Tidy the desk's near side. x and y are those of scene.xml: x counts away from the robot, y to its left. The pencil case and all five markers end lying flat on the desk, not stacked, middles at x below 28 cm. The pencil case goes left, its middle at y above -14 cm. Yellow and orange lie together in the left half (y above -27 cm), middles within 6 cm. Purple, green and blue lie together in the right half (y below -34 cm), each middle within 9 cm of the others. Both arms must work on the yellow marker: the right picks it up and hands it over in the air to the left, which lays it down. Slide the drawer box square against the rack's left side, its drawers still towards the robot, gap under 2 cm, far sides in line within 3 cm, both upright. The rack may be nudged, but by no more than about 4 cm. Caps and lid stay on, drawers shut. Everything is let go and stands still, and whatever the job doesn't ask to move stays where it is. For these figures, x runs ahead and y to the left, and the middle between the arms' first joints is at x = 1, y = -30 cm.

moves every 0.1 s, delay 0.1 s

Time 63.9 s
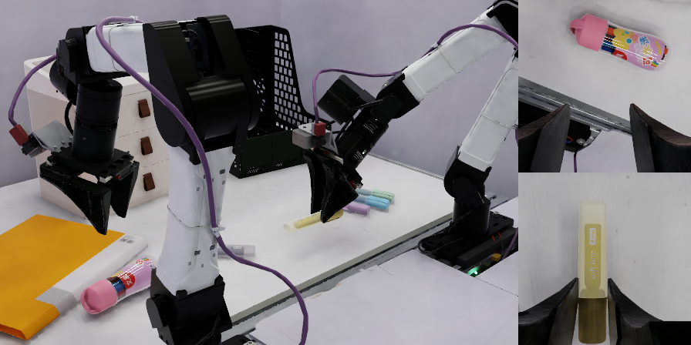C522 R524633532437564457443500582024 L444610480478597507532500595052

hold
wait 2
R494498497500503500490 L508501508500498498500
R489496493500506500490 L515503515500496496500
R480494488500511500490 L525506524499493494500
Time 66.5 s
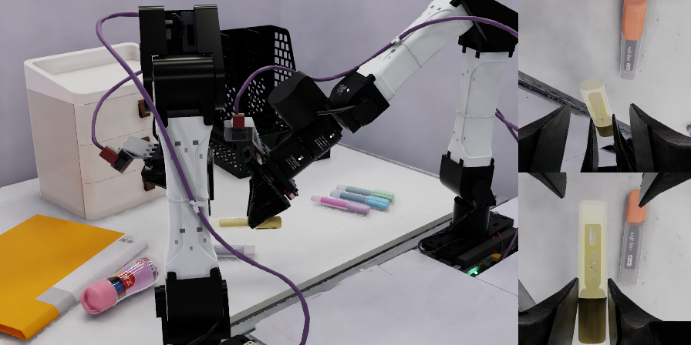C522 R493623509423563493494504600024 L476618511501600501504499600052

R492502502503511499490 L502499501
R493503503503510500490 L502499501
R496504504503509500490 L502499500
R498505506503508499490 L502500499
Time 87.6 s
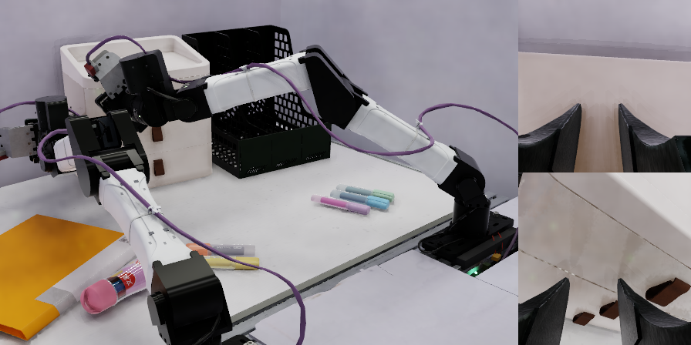C522 R433602589448515584567446551041 L398614607465510593495401509032

R506515509499503497500 L526505509498509501500
R505514509499503496500 L525504509498509501500
R504514506499502496500 L522504507498508501500
R502512503499501497500 L517503505499506501500
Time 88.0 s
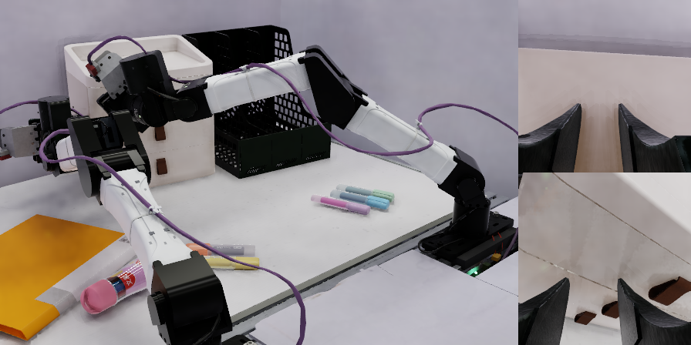C522 R435605592451516586567445549041 L402615608469511595495401510032

R500504499 L510501502499504501500
R498497496 L503500500
R497495495
R497495495
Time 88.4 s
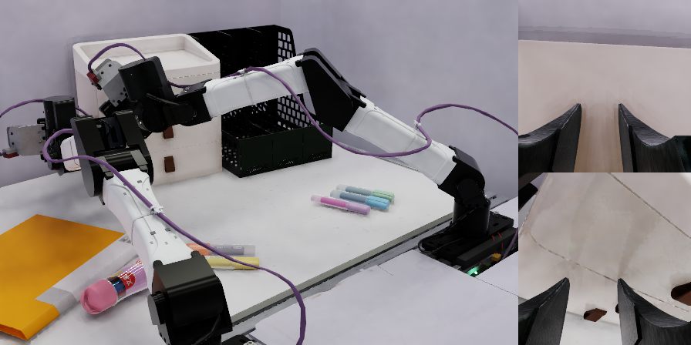C522 R436607593452518586567444548041 L405616609473512596496401511032

R497495495 L498500499
R497495496
R498495497
R498495498
R498495499
R499495499
R499496499
R499498499
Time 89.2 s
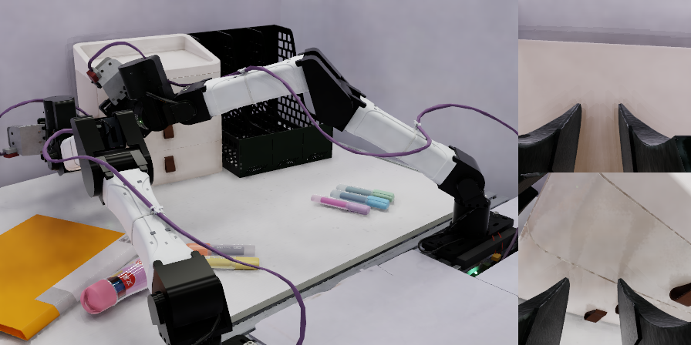C522 R436607593452518586567444549041 L405616609473512596497401511032

R499498499
R499498499
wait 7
R504498492 L496500493
R509497485 L492499487
R519497474500500500508 L491498473500499500509
R528493466500500500508 L489485461503498501509
R524482472501501504506 L485465467507497503507
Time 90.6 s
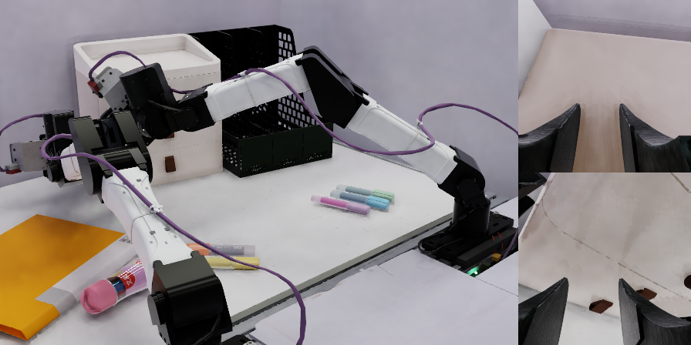C522 R439612587451521584562440551049 L408629603478523595491403522041

R530475479501503507520 L486446467512495507528
R535476488501504508520 L486441468514494508527
R542486493501505505514 L488451462511493507519
R539488493501505505500 L485455465511492507500
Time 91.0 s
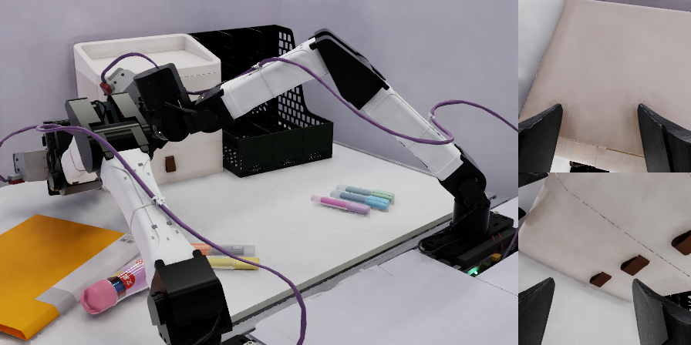C522 R447609581449520584562441552069 L413626594482522596492403521068

R527488494500504505500 L479458475511491507500
R523490494500504505513 L477461480510491506514
R522492495500504504513 L475464482509490506514
R524495495500504502510 L475467482508490505510
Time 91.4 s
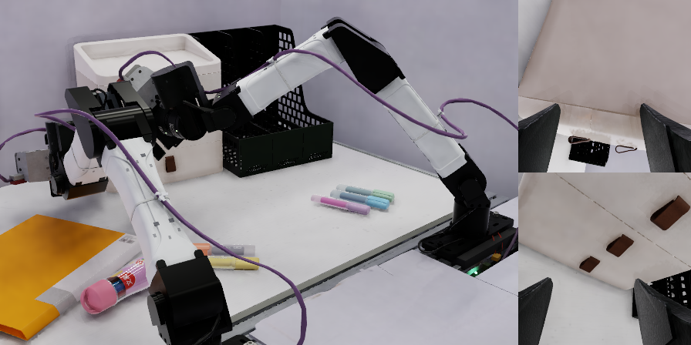C522 R452607579449519584564443551081 L416624589483519597493402518081

R522494496501504502500 L474466482508490505500
R520493496501504502500 L473465484508490505500
R519493497501504502500 L473466484508490505500
R520494497501503502500 L473467485507490505500
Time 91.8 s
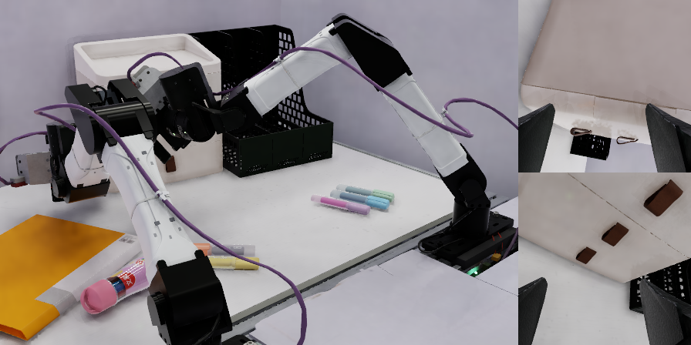C522 R455607577450518584565443551081 L417623586483519597493402518081

R520494497500503502500 L473467485507490505500
R518494497500503502500 L473468487507490505500
R514493498500503502500 L472468488507490505500
R512494499501504502500 L472469490507490505500
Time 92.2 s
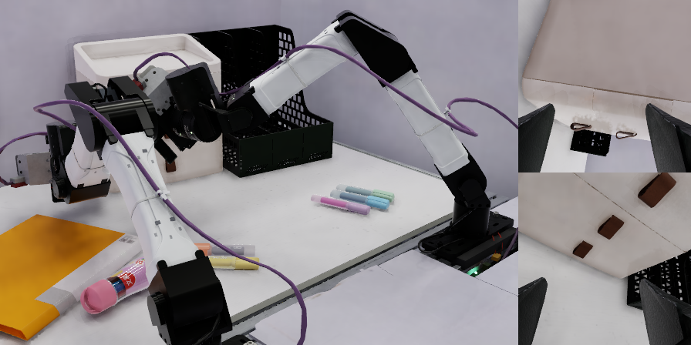C522 R457606577449518584565444551081 L418623585483518597494402517081

R512497500501504501500 L471470491507490504500
R512498500501504500500 L471470491507490504500
R512499500501503500500 L471470491507490504500
R510498499 L473473492506490504500
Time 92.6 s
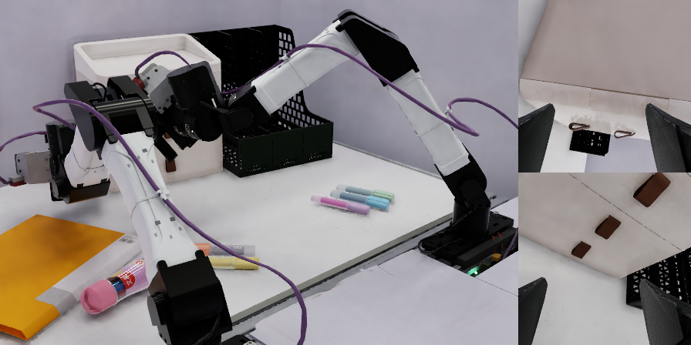C522 R459606577450518585566444550081 L416620584481516597495401515081

R506496500 L480479495505492503500
R502495500 L490491498502495501500
R501498501 L498503500
L502509501
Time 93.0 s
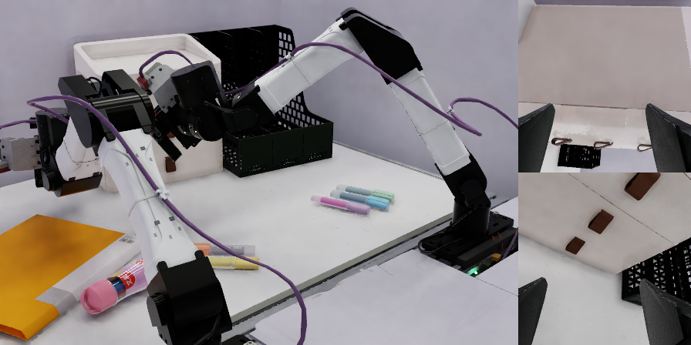C522 R460605577452516586567444549081 L410613582474509596498400509081

L503509501
L503508501
L503507501
L502507501
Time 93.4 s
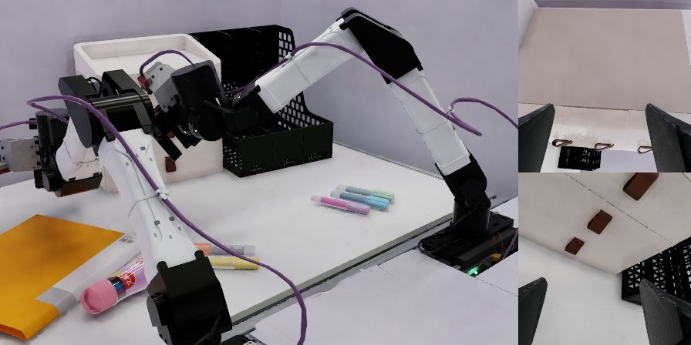C522 R461605577452517586567444549081 L409613582473510596497400510081

L502507501
L501507501
L501507500
L500506500
L500505500
L500505500
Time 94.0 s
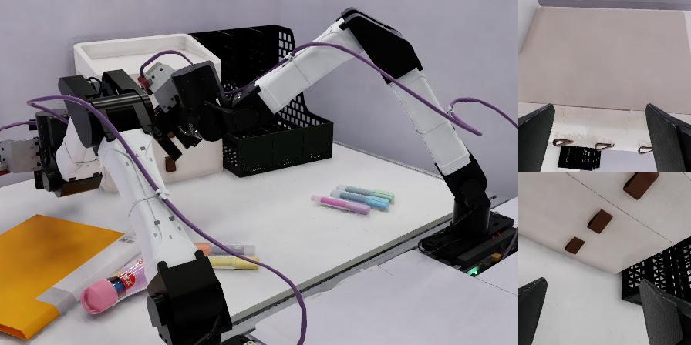C522 R461605577452517586567444549081 L409614582473511596497401510081

L500504501
L500504501
L501503501
L500503500
L500503500
L500502500
hold
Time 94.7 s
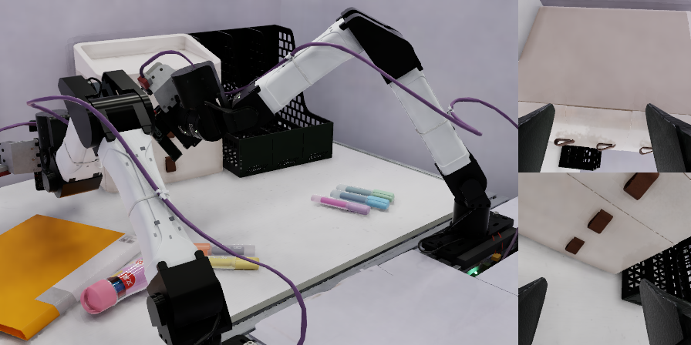C522 R461605576452517586567444549081 L409615582473512596496401511081

hold
hold
hold
hold
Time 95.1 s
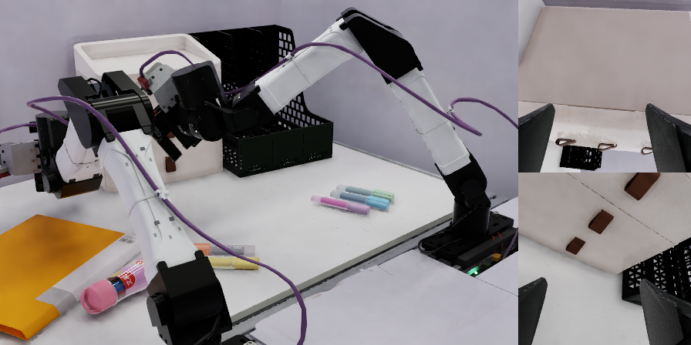C522 R460605576451517586567444549081 L409615582473512596496401511081

hold
hold
hold
hold
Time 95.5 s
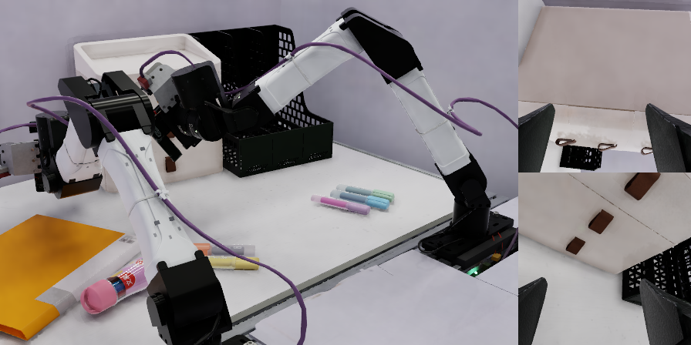C522 R460605576451517586567444549081 L409615582473512596496401511081

hold
hold
hold
hold
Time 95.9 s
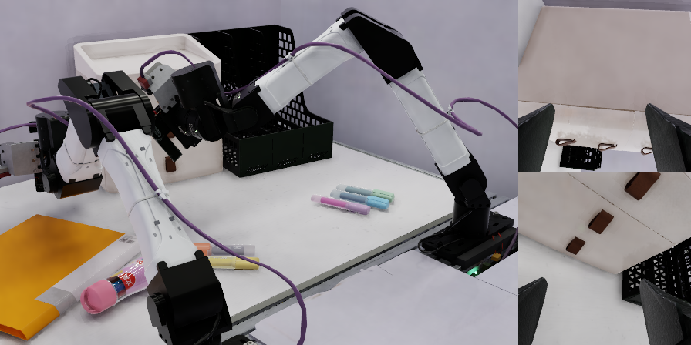C522 R460605576451517586567444549081 L409615582473512596496401511081

hold
hold
hold
hold
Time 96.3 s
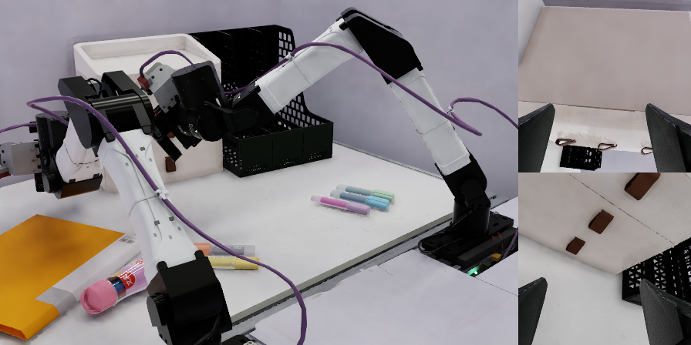C522 R460605576451517586567444549081 L409615582473512596496401511081

done
